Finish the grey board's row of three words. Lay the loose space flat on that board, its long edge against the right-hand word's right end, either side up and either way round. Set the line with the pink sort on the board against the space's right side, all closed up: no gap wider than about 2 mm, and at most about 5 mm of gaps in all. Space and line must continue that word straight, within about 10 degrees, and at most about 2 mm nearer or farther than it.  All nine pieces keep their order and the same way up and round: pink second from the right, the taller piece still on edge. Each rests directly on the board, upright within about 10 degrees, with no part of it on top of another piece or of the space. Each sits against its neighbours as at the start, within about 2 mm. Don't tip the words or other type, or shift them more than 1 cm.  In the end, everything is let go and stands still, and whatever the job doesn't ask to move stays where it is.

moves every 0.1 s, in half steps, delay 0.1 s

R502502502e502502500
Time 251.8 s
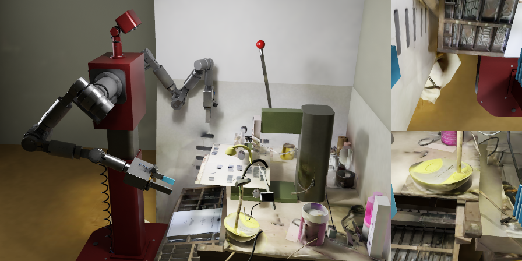C520 R481684598592538492492497400074e347645616 L519681788499600499491499400074e482651807

R509504507502500502500e508512501
R516512515503502506500e519522504
R524520522505504508500e527534507
R531522527505504510500e535542510
R534524535507506511500e543546512
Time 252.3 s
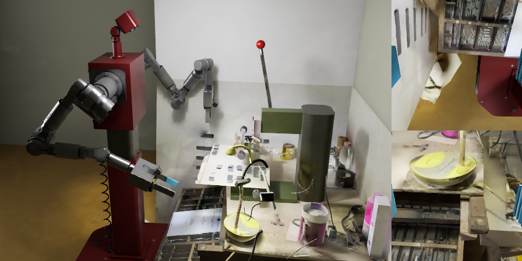C520 R485689601589544490489500401074e353652617 L519681788499600499491499400074e482651808

R536522543507504511500e551550511
R539518546505502514500e560550512
R539514552506502516500e566550513
R538508554505502514500e570548515
R534500553503500514500e572542515
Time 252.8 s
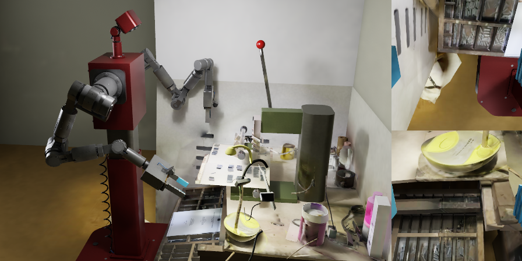C520 R494695614582556490485505401074e369664621 L519681788499600499491499400074e482651808

R529494551501500514500e574536513
R525490550499500512500e572530513
R519486544497498510500e565524511
R514482537497498508500e561518510
R511480531497498506500e555514508
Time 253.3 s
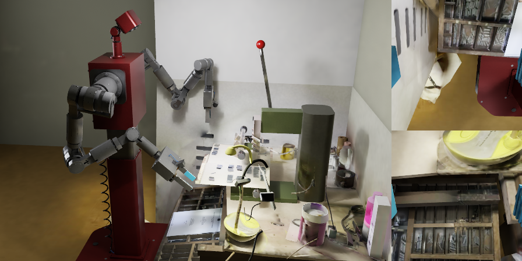C520 R500693626575566490484503401074e386672624 L519681788499600499491499400074e482651807

R506482523497498506500e547510509
R504486516496500504500e537506506
R503490510e521504504
R500494504e508502501
R500496502
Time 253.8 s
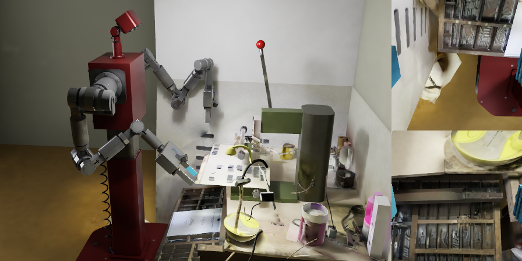C520 R501691629572568489484500401074e394674625 L519681788499600499491499400074e482651807

hold
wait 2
R505502510500498502500e512502501
R518512536507496505500e537506504
R535524569513496511500e567508507
R547530590514496517500e596504512
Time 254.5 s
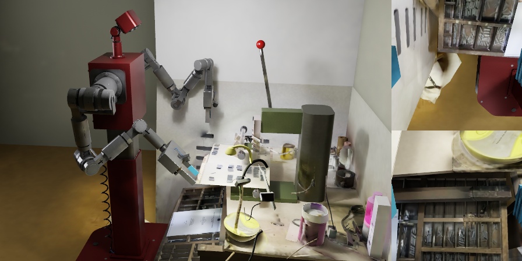C520 R504694637569572493485504401074e403674626 L519681788499600499491499400074e482651807

R552528597512496519500e616496514
R552520593510498521500e624486514
R546512580504500524500e628472515
R540502560498504524500e624460518
R534492537492508521500e610454517
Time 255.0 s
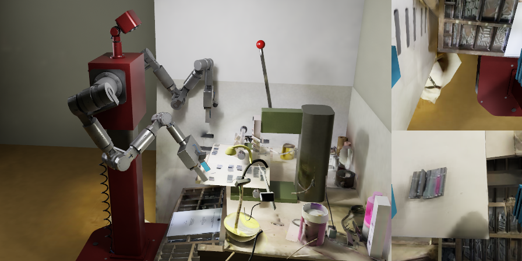C520 R516700657554584498484509402074e429671629 L519681788499600499491499400074e482651807

R528484519490508517500e590452513
R521482506491508513500e567460509
R512486501495506507500e539474506
R504494502e512492503
hold
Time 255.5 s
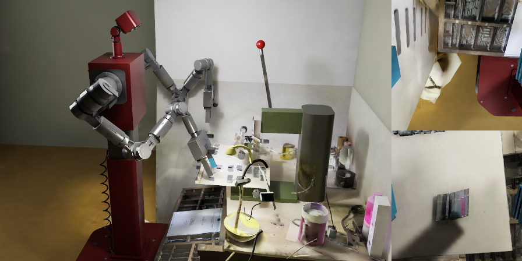C520 R521697661543590490476500403074e448662632 L519681788499600499491499400074e482651807

hold
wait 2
R500516500e493506495
R502548502500496500500e485514487
R502554502e482516486
R500528500e491508493
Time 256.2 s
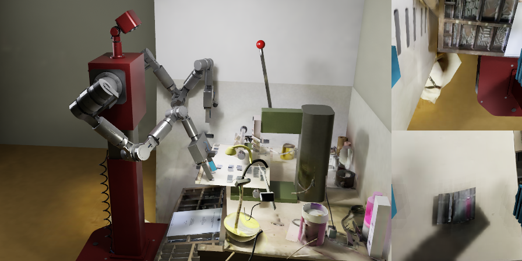C520 R521704662543590491478500402074e447663631 L519681788499600499491499400074e482651807

R500506500
hold
hold
hold
R500502500500498500464
R502506498500498500464
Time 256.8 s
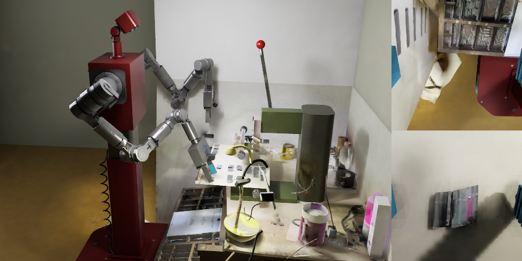C520 R521705662543590491478500402053e446664630 L519681788499600499491499400074e482651807

R502506498500498500486e516496476
Re516496478
hold
hold
hold
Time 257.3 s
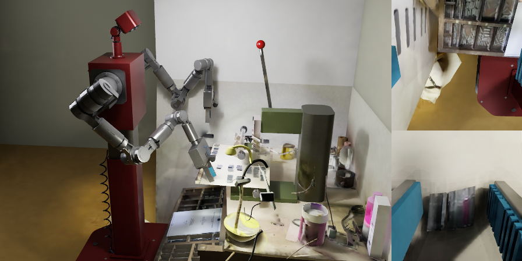C520 R521706661543590491479500402040e447664627 L519681788499600499491499400074e482651807

R500500500500500500484
R500500500500500500484
R500500500500500500493
hold
hold
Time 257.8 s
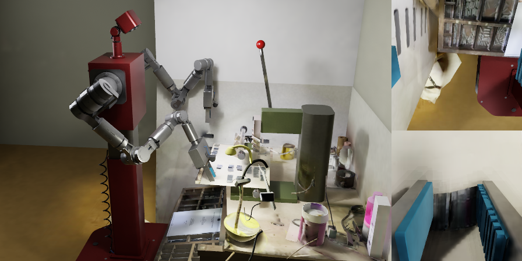C520 R521706661543590491479500402026e448663627 L519681788499600499491499400074e482651807

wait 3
R500488500
R500476500
R500472502
R500484502e521488486
R500496500e516492482
hold
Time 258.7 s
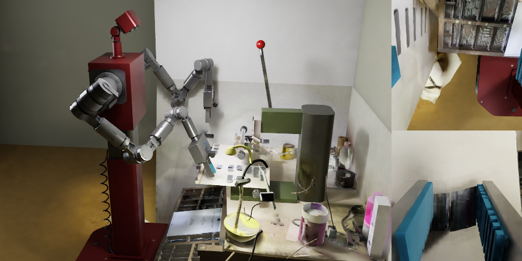C520 R521702662543590491479500402026e451661627 L519681788499600499491499400074e482651807

hold
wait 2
R504498516502496500500e506494503
R508492557504486498500e521482508
R511488603504474496500e540464516
R507492630504468496500e551448523
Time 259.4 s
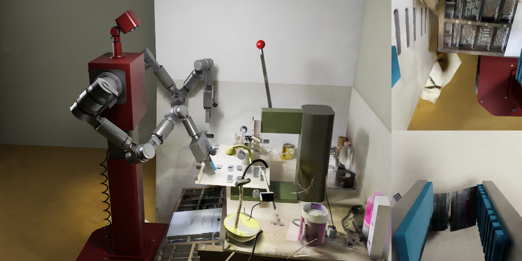C520 R523701673545589497489502401026e455657628 L519681788499600499491499400074e482651807

R499500629502468498500e555438527
R493508609498472502500e553430529
R494514581496480502500e545430530
R499516552496488500500e537438524
R505514528496494500500e526450519
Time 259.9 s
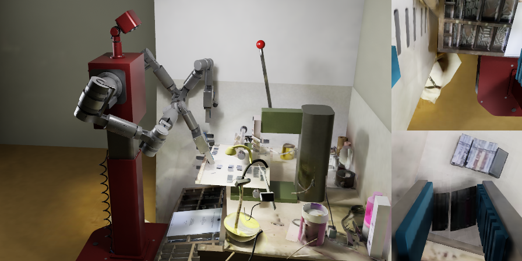C520 R522703699544590506511502401026e467643633 L519681788499600499491499400075e482651807

R507508511e514468515
R504502504e505488508
hold
hold
hold
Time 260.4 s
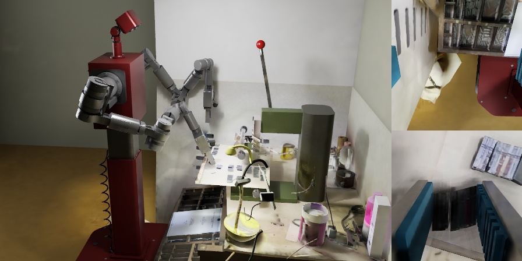C520 R523704700544590506512501401026e469638635 L519681788499600499491499400075e482651807

hold
R500504500
R500506500
R500508500
R500508500e487516509
R500508500e487516509
R500504502
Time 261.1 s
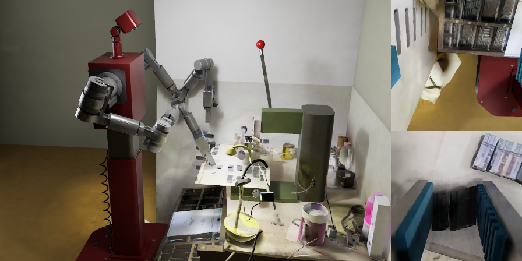C520 R523706700544590506511501401026e468639636 L519681788499600499491499400075e482651807

R500500500
hold
hold
R500500500498500500515
R500500500498500500515
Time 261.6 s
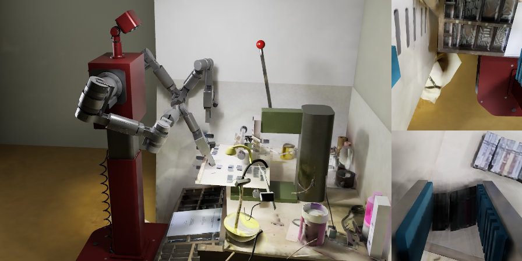C520 R523706700544590506511501401036e468640636 L519681788499600499491499400075e482651807

R500500502500500500505
hold
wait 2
R500488500
R500476500
R500472500
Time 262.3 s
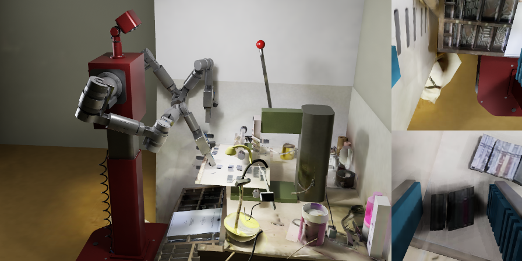C520 R523705700544590505511500401040e468639636 L519681788499600499491499400075e482651807

R500480500
R500492500
Re494508503
Re492510505
hold
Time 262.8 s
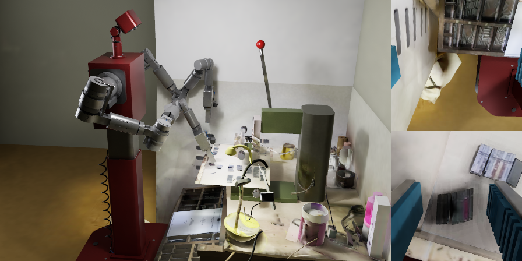C520 R523701700544590505511500401040e468638636 L519681788499600499491499400075e482651807

hold
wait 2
R496500500e498504498
R486500499502494502500e493516489
R474498497504486504500e486534477
R467494487506482503500e476550466
